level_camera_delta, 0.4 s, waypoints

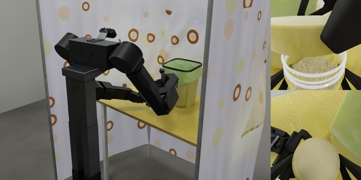R 172 695 1931, -24 67 70, 95 0 33, 82. L 166 777 1930, 99 9 -7, -7 0 -100, 85. Base. Camera 838, 0 34 94, 100 0 0

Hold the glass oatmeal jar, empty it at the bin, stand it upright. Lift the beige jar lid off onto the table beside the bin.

R503499499500500500459 L500500501500499500459 B499500500
